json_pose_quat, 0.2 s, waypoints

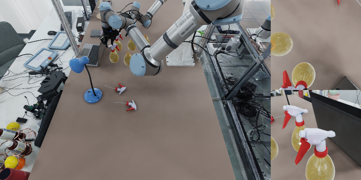R 549 -162 126, 45 67 -59, 83 -55 0, 88. L 622 122 225, 6 -1 -100, 76 65 4, 49. Camera 368 1117 1009, 3 -58 -82, -100 -3 -1
{"right": {"position": [0.549, -0.162, 0.126], "rotation": [0.215, -0.785, -0.421, -0.400], "gripper": 0.088}, "left": {"position": [0.622, 0.122, 0.225], "rotation": [0.030, 0.418, 0.908, 0.006], "gripper": 0.049}}

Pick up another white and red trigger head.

{"left": {"position": [0.600, 0.242, 0.206], "rotation": [0.042, 0.308, 0.951, 0.002]}}
